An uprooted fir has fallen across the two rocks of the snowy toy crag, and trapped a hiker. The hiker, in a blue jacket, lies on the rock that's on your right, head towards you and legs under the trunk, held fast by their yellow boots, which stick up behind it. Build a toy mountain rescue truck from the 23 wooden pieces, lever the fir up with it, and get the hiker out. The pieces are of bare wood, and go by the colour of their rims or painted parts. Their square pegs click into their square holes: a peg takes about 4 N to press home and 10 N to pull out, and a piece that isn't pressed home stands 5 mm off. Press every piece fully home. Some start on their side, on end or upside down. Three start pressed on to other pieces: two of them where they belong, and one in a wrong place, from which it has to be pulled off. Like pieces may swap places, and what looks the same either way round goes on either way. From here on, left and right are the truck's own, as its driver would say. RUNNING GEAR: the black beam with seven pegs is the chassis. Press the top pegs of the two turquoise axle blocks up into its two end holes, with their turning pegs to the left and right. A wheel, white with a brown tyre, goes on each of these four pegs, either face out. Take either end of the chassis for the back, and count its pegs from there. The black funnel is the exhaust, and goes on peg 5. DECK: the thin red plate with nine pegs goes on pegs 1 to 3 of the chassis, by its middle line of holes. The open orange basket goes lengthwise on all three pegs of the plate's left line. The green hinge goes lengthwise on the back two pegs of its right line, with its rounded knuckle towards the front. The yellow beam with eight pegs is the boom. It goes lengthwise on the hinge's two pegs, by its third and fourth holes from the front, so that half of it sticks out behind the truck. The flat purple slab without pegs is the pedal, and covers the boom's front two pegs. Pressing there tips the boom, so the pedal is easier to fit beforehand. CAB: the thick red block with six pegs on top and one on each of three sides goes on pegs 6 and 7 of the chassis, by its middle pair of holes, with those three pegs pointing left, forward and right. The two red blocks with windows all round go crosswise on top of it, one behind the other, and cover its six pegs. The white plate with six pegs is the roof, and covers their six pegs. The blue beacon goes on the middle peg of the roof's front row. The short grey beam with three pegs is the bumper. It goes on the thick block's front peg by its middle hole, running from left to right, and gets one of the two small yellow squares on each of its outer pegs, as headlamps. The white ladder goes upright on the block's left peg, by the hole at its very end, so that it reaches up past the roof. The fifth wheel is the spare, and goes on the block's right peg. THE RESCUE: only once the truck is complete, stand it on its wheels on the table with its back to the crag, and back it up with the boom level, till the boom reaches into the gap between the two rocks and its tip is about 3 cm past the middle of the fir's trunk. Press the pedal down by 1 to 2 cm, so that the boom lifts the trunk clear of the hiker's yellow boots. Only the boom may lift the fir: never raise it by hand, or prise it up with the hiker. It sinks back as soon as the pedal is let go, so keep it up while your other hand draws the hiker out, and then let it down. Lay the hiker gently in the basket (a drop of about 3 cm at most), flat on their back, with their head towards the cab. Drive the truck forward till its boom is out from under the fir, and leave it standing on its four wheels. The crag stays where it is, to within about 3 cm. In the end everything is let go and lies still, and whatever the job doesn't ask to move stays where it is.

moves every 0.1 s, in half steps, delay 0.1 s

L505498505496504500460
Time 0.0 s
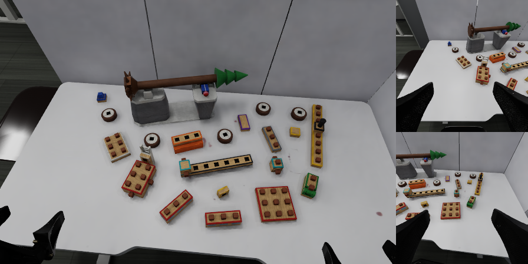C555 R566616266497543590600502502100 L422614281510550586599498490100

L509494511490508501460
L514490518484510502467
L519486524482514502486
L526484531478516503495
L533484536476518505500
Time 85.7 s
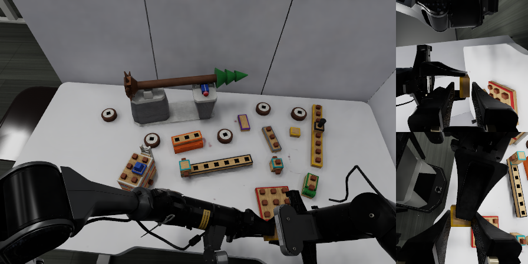C555 R538641279451587510495486599031 L535640278595528485474595515028

R525470561493524495490 L436486504
R517470558492524497490 L444488501
R515472563487528495490 L465492496
R516472569487530495490 L483498494
R515476563487530495490 L491500491
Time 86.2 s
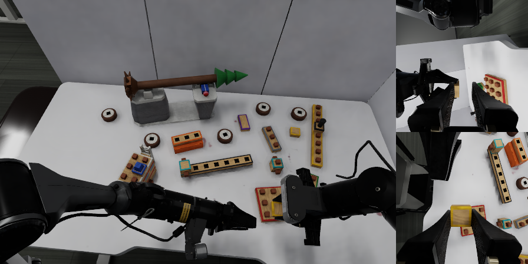C555 R543636291455588515510488599031 L526638281595528486474595515028

R518480566487534495490 L493500491
R521484572485538496490 L493500491
R517490556487530495490 L493502491
R519496560487534495490 L495502493
R522500568487538495490 L498500496
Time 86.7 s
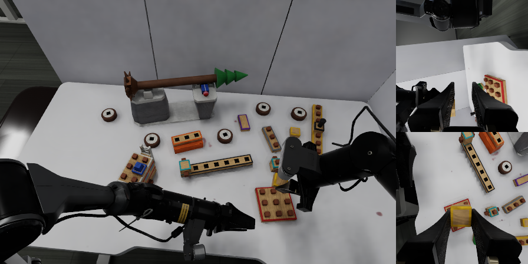C555 R545631305462590519531493595031 L526638280595528485474596514028

R525506578487544495490
R526512582487548493490
R528518581487548493490
R528522583489550495490
R528528583491548495490
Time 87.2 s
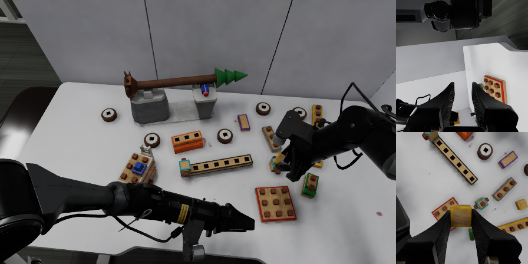C555 R550634319471594520557500582031 L525638280595528485474596515028

R528532583493548495490
R530540583493548495490
R530544581496550496490
R523532558498536496490
R522536554498534496490
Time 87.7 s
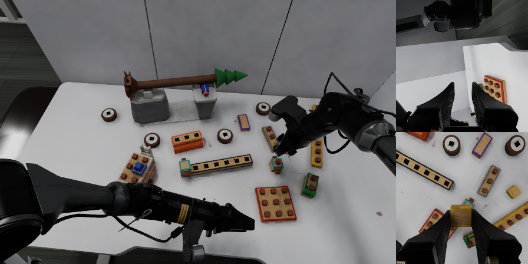C555 R554642334480596522580503560031 L525638280595528485474596515028

R525542559498536496490
R520536552500532498490
R522544550500532498490
R522544548502530498490
R522544548502530498490
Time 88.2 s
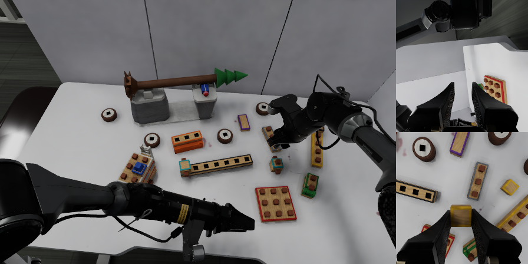C555 R557651342487597522591503542031 L525638280595528485474596515028

R516532536502524498490
R514526531502518498490
R513524527502514498490
R511524525504512498490
R511522521504512498490
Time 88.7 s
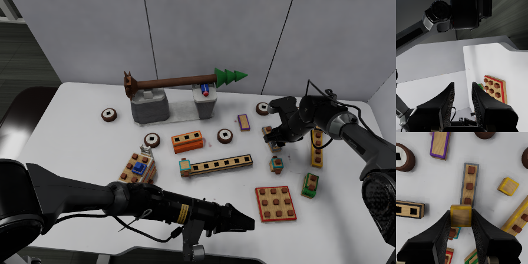C555 R559658347491597523596502529031 L525638280595528485474596515028

R511518521504510500490
R508516519502510500490
R508516517502508500490
R508514517502508498490
R510512517504508498490
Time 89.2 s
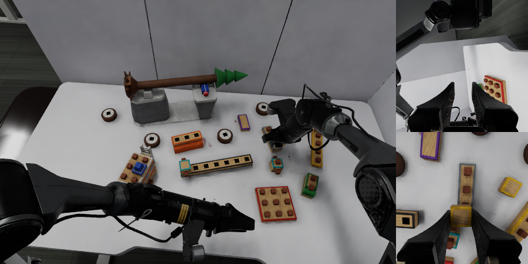C555 R560662349492597523597502524031 L525638280595528485474596515028

R508506515504506498490
R506502513
R505500511
R505500509
R505498509
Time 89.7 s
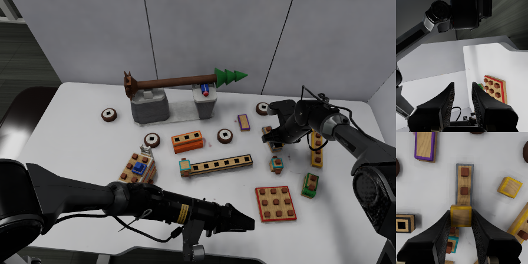C555 R560664350494597523597501522031 L525638280595528485474596515028

R503498508
R503500506
hold
hold
hold
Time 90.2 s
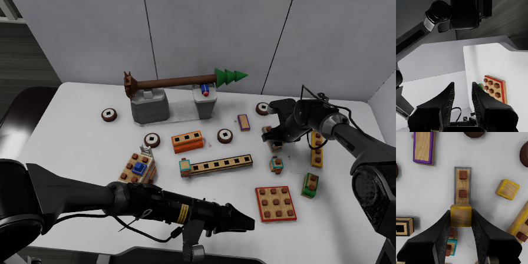C555 R561664351494597525598500521031 L525638280595528485474596515028

hold
R502502500498502500490
R502504500
R502506500
R500508498
R500506496
R500504498
R500504498
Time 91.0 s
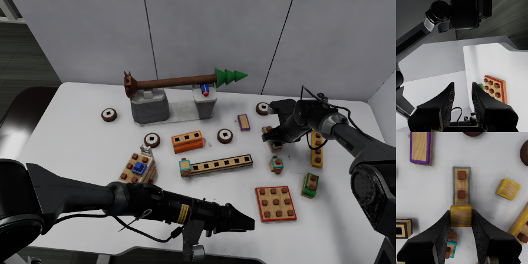C555 R561665351494597524598501521031 L525638280595528485474596515028

R500504498
R500504498
R500504498
R500504498
R500506498
R500504498
R500506498
R500506496
R500506496
R500506496
R500506498
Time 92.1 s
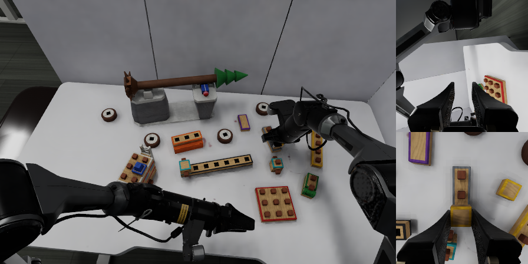C555 R561665351494597524598501521031 L525638280595528485474596515028

R500506498
R500504498
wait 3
R500508500
R500514500
R501522492496500500490
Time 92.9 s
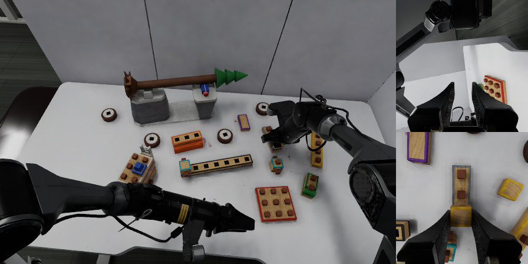C555 R561666351494597524598501521031 L525638280595528485474596515028

R502526486492500499490
R503538475486500500490
R504548465482500500490
R504546465482500498490
R504540467482500500490
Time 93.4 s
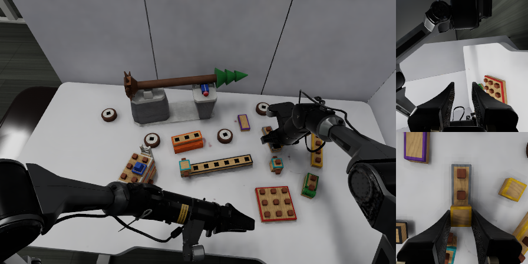C555 R561668351494597524598501521031 L525638280595528485474596515028

R502538470484500500490
R502538470484500500490
R503538471484500500490
R502522482490500499490
R500508496498500500490
R498502500500500500490
R498496502500500500490
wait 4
R498498500500500500515
R500500500500500500515
R500500498500500500512
hold
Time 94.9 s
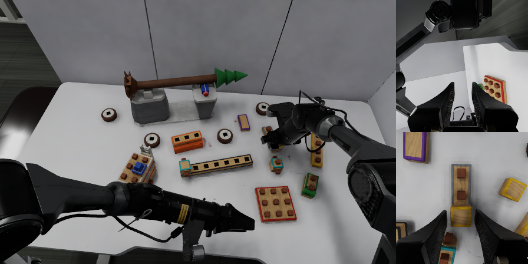C555 R561668351494597524598501520044 L525638280595528485474596515028

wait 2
R501478494
R503460490
R520442498500510502500
R533432510502520502500
R554442532502532502500
